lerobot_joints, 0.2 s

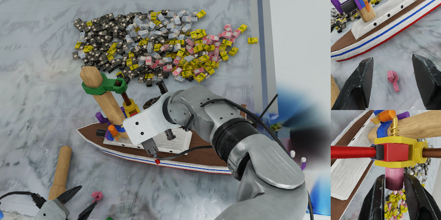R joints -55 -32 54 26 -19 -16 33, 358 6 167, 36 66 -66, 60 38 71, 19. L joints 11 37 -26 29 0 -45 0, 208 150 67, 83 -47 -30, -55 -76 -34, 41. Camera 0 -198 717, 53 25 -81, 14 -97 -21
{"right_j1.pos": -55.3, "right_j2.pos": -31.8, "right_j3.pos": 54.5, "right_j4.pos": 26.4, "right_j5.pos": -18.7, "right_j6.pos": -15.8, "right_j7.pos": 32.6, "right_grip.pos": 23, "left_j1.pos": 11.4, "left_j2.pos": 37.3, "left_j3.pos": -26.0, "left_j4.pos": 28.9, "left_j5.pos": 0.2, "left_j6.pos": -45.2, "left_j7.pos": 0.0, "left_grip.pos": 50}

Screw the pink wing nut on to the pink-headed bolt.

{"right_j1.pos": -55.3, "right_j2.pos": -31.8, "right_j3.pos": 54.5, "right_j4.pos": 26.4, "right_j5.pos": -18.7, "right_j6.pos": -15.8, "right_j7.pos": 32.6, "right_grip.pos": 0, "left_j1.pos": 15.4, "left_j2.pos": 37.5, "left_j3.pos": -26.4, "left_j4.pos": 21.1, "left_j5.pos": -9.8, "left_j6.pos": -33.4, "left_j7.pos": -3.6, "left_grip.pos": 51}
